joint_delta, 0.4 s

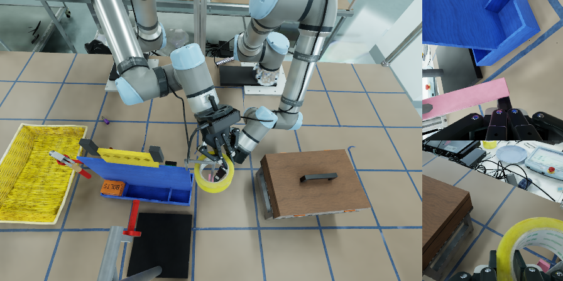R joints 115 -67 94 -162 -85 -6, 639 92 283, 59 38 -71, 54 -84 -1, 22. L joints -93 -125 -119 16 59 110, 627 70 82, 54 -55 -64, -57 32 -76, 0. Camera 860 13 813, -48 5 -87, 1 100 5

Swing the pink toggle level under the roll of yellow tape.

R500500500500500500478 L502543466491497502501
